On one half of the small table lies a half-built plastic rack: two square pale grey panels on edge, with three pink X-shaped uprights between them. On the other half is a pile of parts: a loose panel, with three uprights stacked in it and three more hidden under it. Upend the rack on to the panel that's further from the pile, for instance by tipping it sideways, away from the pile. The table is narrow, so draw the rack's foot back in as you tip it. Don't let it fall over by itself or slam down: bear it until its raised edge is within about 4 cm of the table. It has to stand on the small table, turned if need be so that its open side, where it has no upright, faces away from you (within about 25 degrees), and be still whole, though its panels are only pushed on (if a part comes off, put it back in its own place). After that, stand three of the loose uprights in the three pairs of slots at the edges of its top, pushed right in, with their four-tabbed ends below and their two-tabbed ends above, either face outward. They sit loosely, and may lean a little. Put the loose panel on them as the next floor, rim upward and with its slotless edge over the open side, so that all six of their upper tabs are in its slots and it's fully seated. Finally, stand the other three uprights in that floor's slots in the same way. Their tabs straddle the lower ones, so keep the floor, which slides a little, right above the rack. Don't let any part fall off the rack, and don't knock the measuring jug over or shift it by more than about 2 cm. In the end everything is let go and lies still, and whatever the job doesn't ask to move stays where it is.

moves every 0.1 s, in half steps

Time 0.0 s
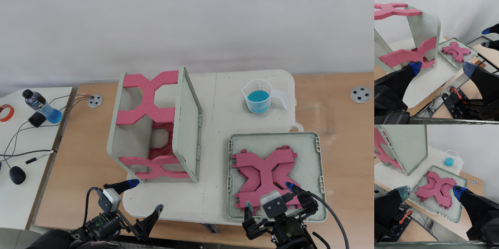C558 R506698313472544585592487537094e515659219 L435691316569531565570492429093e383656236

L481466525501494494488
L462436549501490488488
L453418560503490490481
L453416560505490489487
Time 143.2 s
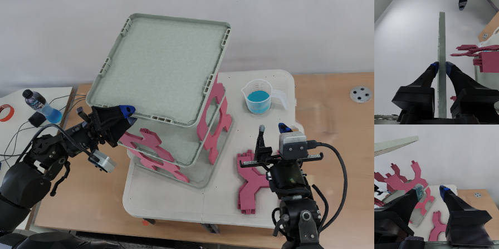C558 R510661338486508599597520512034e517671236 L443637344592500540499600501013e366642280

R446520487509494495500 L448510523
R448520486509494495500 L462514515
R440518487513496490500 L465518510498502502490
R423528483513492492500 L458524517
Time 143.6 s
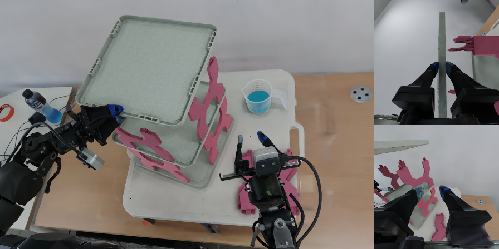C558 R498663336483499599598511517034e511672233 L435640347592501540498600501013e365640279

R450518488508494497500 L469516514
R452522488505496495500 L487522506
R440520485513496488500 L494532499
R427528483513492490500 L496536500
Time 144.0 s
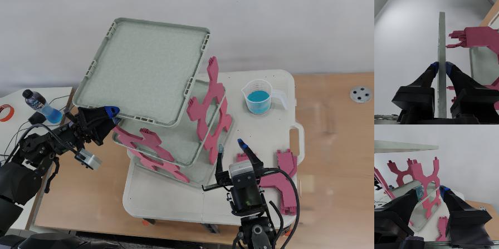C558 R487666333479492597598503521034e507673231 L432644348591503541496600502013e365640278

R452522488507496495500 L498528500
R463518491506498497500 L502512500
R463512491507498495500 L504504498
R463516491505496495500 L504502500
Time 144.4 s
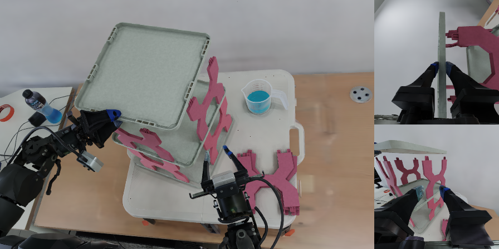C558 R479669331477487596597497523034e504674231 L432647348591504541495600501013e365640278

R471512494504496498500
R477510495504498498500
R481506496
R483506496504498498500
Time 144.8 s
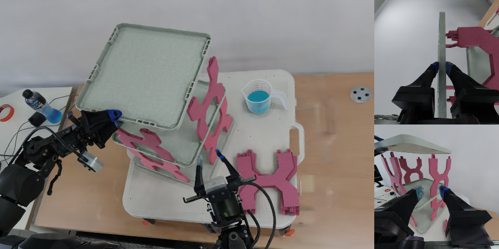C558 R475671330475485596597495524034e502674231 L432647348591503541496600501013e365641278

R483506496
R485506496504500498500
R484504498
R490504499502498498500
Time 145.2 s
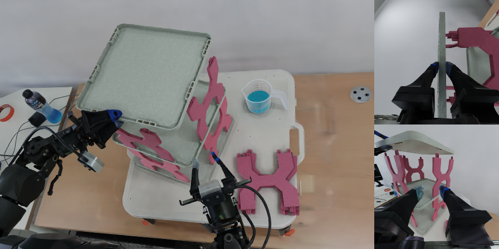C558 R472672330475483595597493525034e501674231 L432647348591503541497600500013e365641278

R494500499
hold
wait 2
R503486512508496487500 L502488500
R511474523515494472500 L504478500
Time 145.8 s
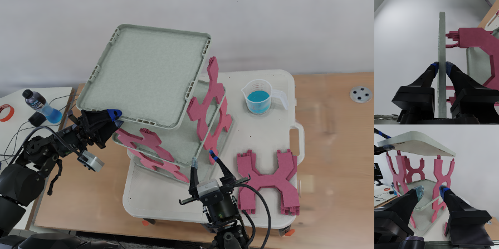C558 R472671331472481594596487526034e502675233 L432646348591503541498600499013e365641279

R516466530518492466500 L508470497
R518466532518494464500 L508468497
R516466532518494464500 L510470497
R516464532518492464500 L510472499
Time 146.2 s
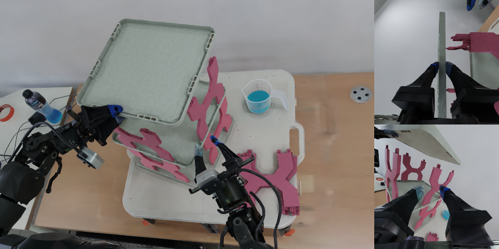C558 R474665337461479590587461528034e509676240 L435641348592501540499600498013e365641279

R518464532520492463500 L510472499
R520466534520494463500 L512472499
R518468534518494464500 L506482499
R518466532518494464500 L502490498
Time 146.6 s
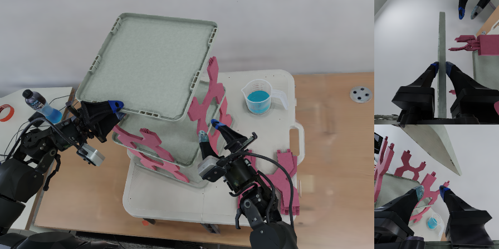C558 R476659342452479585575440527034e516675248 L437638348591502540498600499013e366640280

R518466532520494465500
R518466532520494465500
R518466534518494464500 L496498500
R518464532518492464500 L496498500
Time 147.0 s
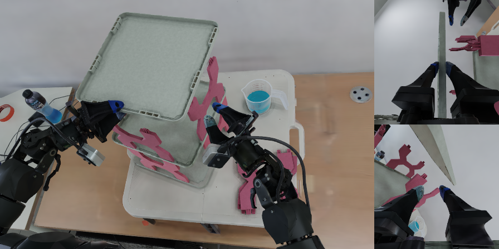C558 R480652349442481579554418520034e523671258 L437637348591502540498600499013e366640280

R518464532518494464500
R518468532518494464500
R516466532518492466500
R518466534518494466500
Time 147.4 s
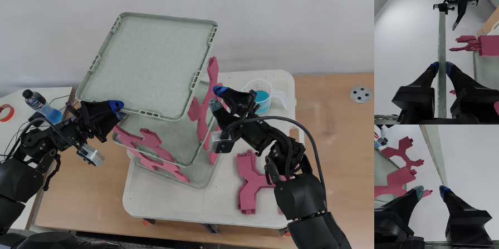C558 R483646355434487574531406512034e529666267 L437637348591502540498600500013e366640280

R513478521511498478500
R512480517510498481500
R510484517509494479500
R515478520511496478500
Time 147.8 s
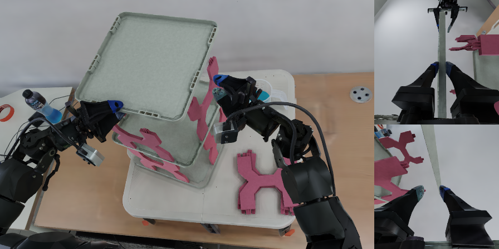C558 R484643358430492571517402505034e531662272 L437637348591502541497600500013e365640280

R510486513506498487500
R507490511505500489500
R505492511504498487500
R507490511506498487500
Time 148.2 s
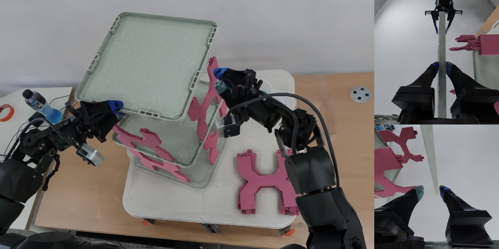C558 R485641360428495569508400501034e532659275 L437637348591502541497600500013e365640280

R509488511507498489500
R509490511505498489500
R507488511505500489500
R505492507503500494500
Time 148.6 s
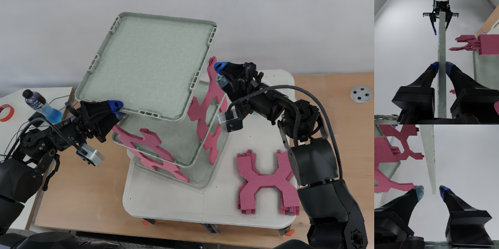C558 R486639362427497568502400498034e532657278 L437637348591502541497600500013e365640280

R504498501
R504502501
hold
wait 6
R485502512
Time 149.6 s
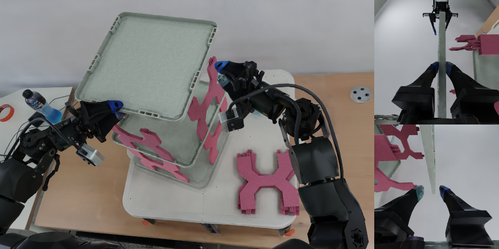C558 R487639363427498568500400498034e532657279 L437637348591502541497600500013e365640280

R474502521500500498500
R474498517
R478496515
R480500517
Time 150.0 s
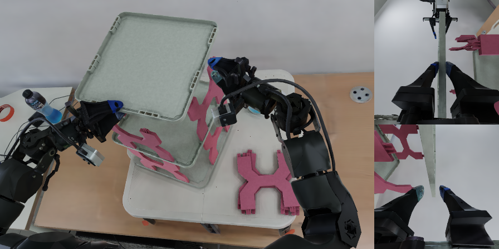C558 R483639366427499568499400497034e530656282 L437637348591502541497600500013e365640280

R478502517
R485500512
R487498510
R487498510
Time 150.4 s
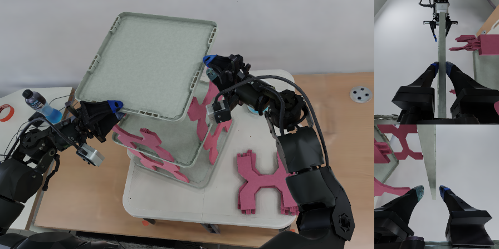C558 R480639368427499568499400497034e529656284 L437637348591502541497600500013e365640280

R485498512
R485498512
R487498510
R491498505500500500466
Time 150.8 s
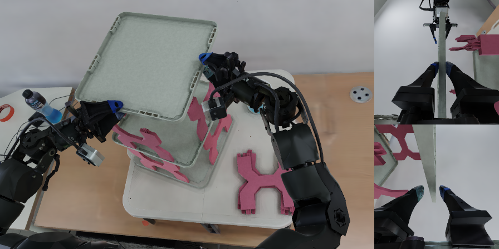C558 R479639370427499568499400498034e527656286 L437637348591502541497600500013e365640280

R494500503500502500466
R496498500500500500480
R498500502500500502488
R498500502500502502488
R496500500498500500488
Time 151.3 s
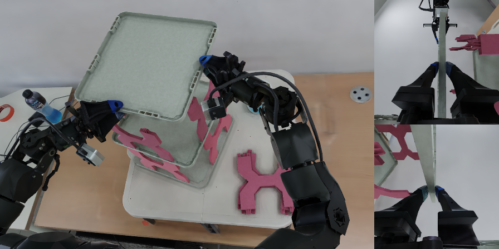C558 R478639370427499568499400497014e527656286 L437637348591502541497600500014e365640280

hold
hold
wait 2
L500500500500500500519
L500500500500500500519
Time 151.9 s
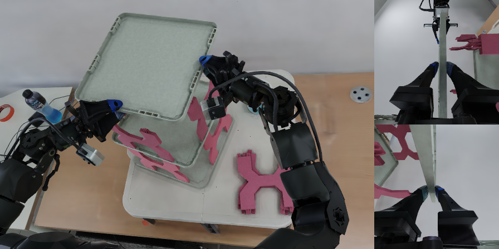C558 R478640370427501568498400499014e527656286 L437637348591502541498600501023e365640280

L500502500500500500515
R500496498 L500504500
R500494500 L500504500
R500496500 L500504500
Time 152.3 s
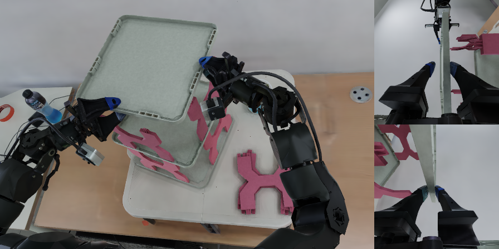C558 R478640370427501568498400499014e527656286 L437637348591501541498600501032e365640280

R500496500
R500496500 L506502497500496500500
L510502497500492500500
L511502495500490500500
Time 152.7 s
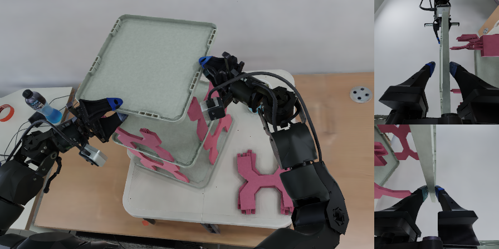C558 R478640370427501568498400499014e527656286 L438637348590501545498600501032e365639279

L511500495502490500500
L507500493
L503502496
L498500500500498500468
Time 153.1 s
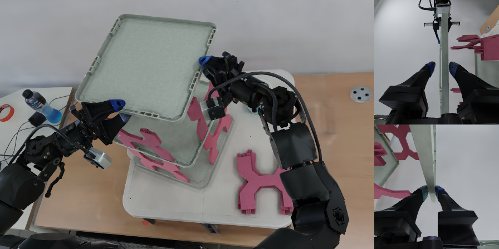C558 R478640370427500568498400499014e527656287 L439637347588501547498600502025e365638278

L498500502500498500468
L500498500500500500482
R500506500 L500498502500500500487
R500506500 L500498502500500500487
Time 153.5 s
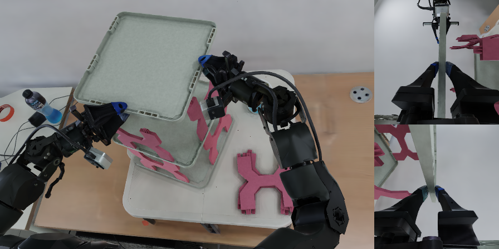C558 R478639370427499568499400498014e527656287 L439637347588501547498600501014e364638278

R500504500 L500498500500500500487
R500504500
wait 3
R500502500500502500526
R500502500500502500526
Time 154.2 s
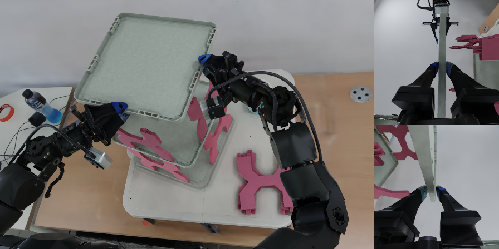C558 R478639370427500568499400498026e527656287 L439638347588502547497600500014e364638278

R500502500500500500520
hold
hold
hold
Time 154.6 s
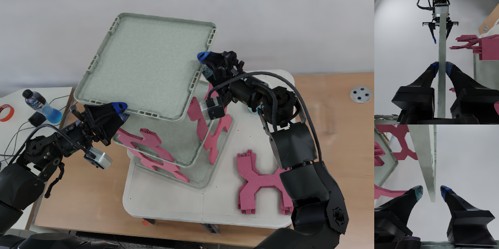C558 R478639370427500569499400498038e527656286 L439637347588502547497600500014e364638278

hold
R502500498
R505500495
R525502477
R543502460
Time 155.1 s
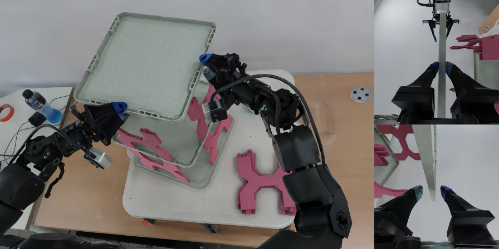C558 R480639368427499568499400498038e528657284 L439637347588502547497600501014e364638278

R539512453495500507500
R522520451492500513500
R498534448486498520500 L488506503500504500490
R485544447481498527500 L476514505500508500490
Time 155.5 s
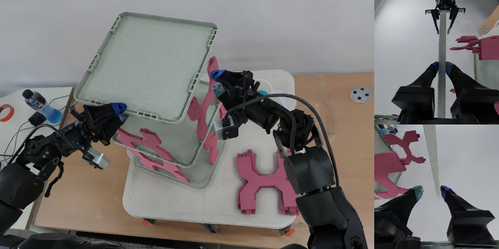C558 R484642359427496568508400503038e532659275 L439637346589501545498600501014e364638278

R475550445479498529500 L471522510498506500490
R475550445478498531500 L471526510496506500490
R475548445478496531500 L478528505498506498490
R475550447478498531500 L485528506
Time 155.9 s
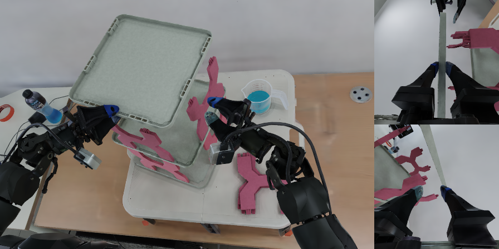C558 R478652347427489568531407519038e531665263 L432642348591503542496600502014e365638278

R473548447478498531500 L496534500
R471548445478496531500 L504538500496502497490
R471546447480498533500 L510526497495502495490
R471546447480498533500e469520445 L508510499495502495490
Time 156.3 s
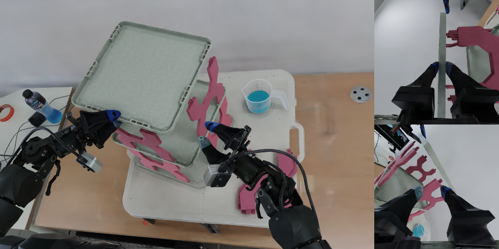C558 R474660339430484569548417529038e528668254 L431647348591504541495600502014e365640278

R472544449480496531500 L508502499497502494490
R476536457481496527500 L510502499497502494490
R482528466487498522500 L510502499497502494490
R487516479492498513500 L508502497497502494490
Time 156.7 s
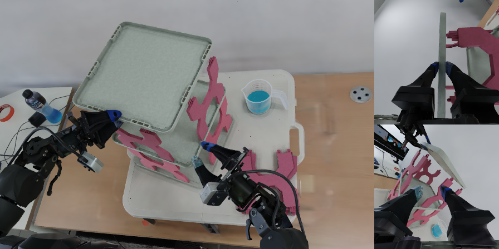C558 R469667330432479570561432540038e523671245 L432647348591503541496600501014e365640278

R490514483493498511500 L506500499
R492512483493500511500
R490514481491500511500
R490512485493498509500
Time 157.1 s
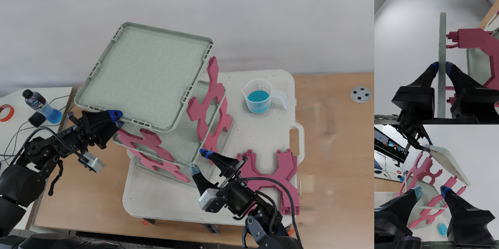C558 R468669327433478571565437543038e521671243 L433647348591502541497600500014e365641278

R492510487495498509500
R495510489495500509500
R493512489495500507500
R493510489495498507500
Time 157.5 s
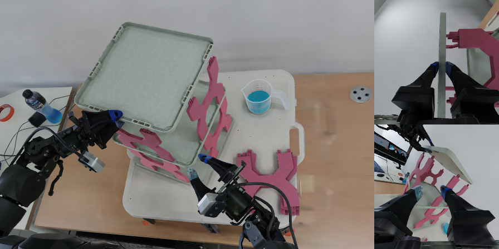C558 R467671325433477571568441544038e520671241 L433647348591502541497600500014e365641278

R495506493497498506500
R498504496
hold
hold
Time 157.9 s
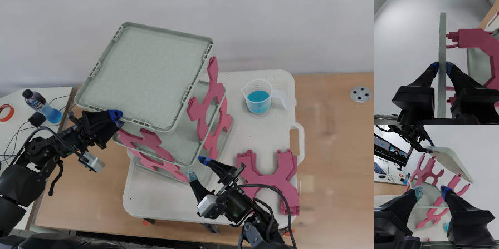C558 R466671324433476571569443545038e520671241 L433647348591502541497600500014e365641278

hold
L500502500
L500504500502502498490
L500506500
L500508500
L500508500
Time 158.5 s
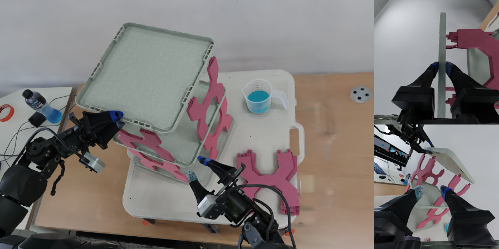C558 R466671324433476571569444546038e520671241 L433648348592501540499600501014e366642279

L500508500
L500510500
L500510500
L500508498
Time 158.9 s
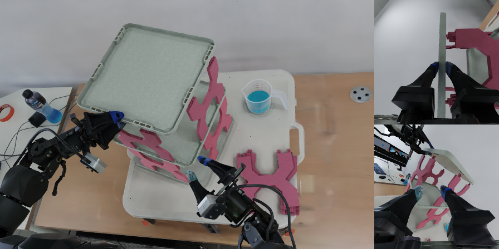C558 R466671324433476571569444546038e520671241 L433649348592501540499600501014e366643279

L500504498
hold
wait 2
L500504500
L498506500
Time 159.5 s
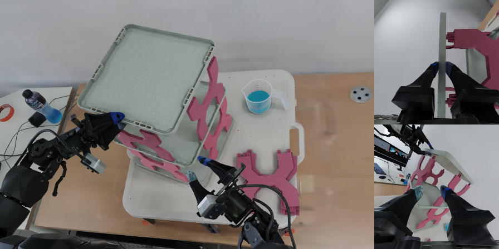C558 R466671324433476571569444546038e520671241 L433650348592501540499600501014e366643279

L500506500
L500508500
L502508500
L500508500
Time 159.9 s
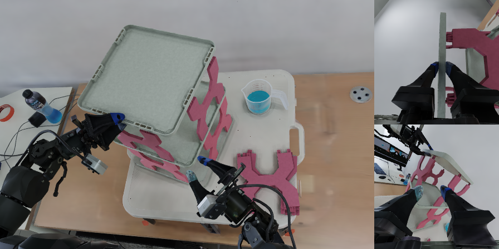C558 R466671324433476571569444546038e520671241 L432650348592501540499600501014e366643279

L502506498
L502506498
L504508498
L504508498
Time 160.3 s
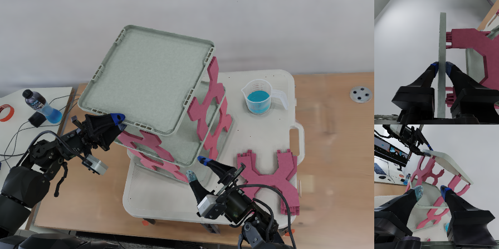C558 R466671324433476571569444546038e520671241 L433651348592500540499600502014e366643279

L502508500
L502508500
L502508500
L502510500
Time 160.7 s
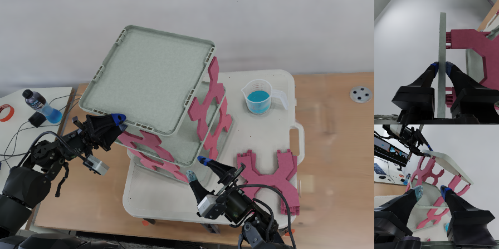C558 R466671324433476571569444546038e520671241 L433652348592500540499600502014e366644279

L500512500
L500508500
hold
hold
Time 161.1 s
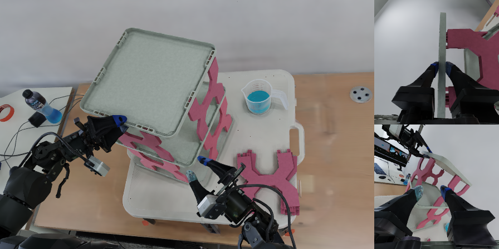C558 R466671324434476571569444546038e520671241 L433653348592501540498600501014e367644279

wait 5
L500504498498500498490
L500506498
L500506498498500496490
L500506498
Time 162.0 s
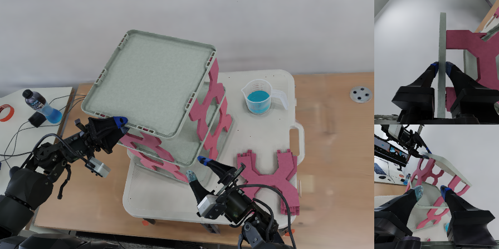C558 R466671324434476571569444546038e520671241 L433654348592500540500600500014e367645279

L500504498498500496527
L500502500498500498527
L500502500498500500521
L500504500
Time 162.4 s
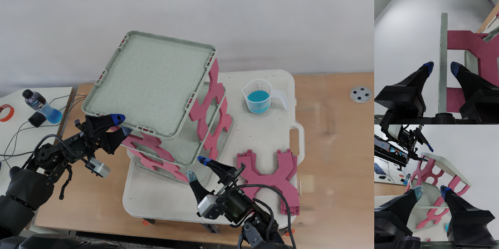C558 R466671324434476571569444546038e520671241 L433654348592498540502600501039e367645279

L498506500
hold
hold
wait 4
R521520509486510502500 L492500481
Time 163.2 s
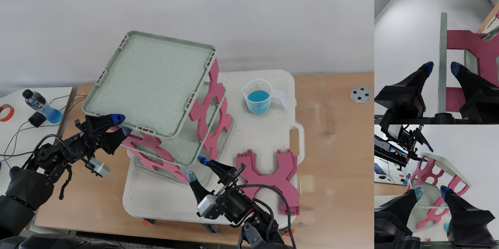C558 R466672324434476572570445546038e520671240 L433654347592498540503600500040e366644278

R543540519474518503500 L483500464
R553552522468522502505 L464502456
R553554522466522502505 L448500458
R553552522466522502506 L471476473500512504500
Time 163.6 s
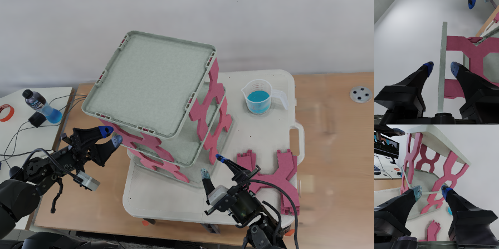C558 R476681329447492584578458545043e520671238 L427653339592496538504600499040e363635275

R553552522468520502500 L497452490500524502500
R551548522470520502500 L513426508503526496500
R549548520470520502500 L520422516503524490500
R534530514480512500500 L517442510505518491500
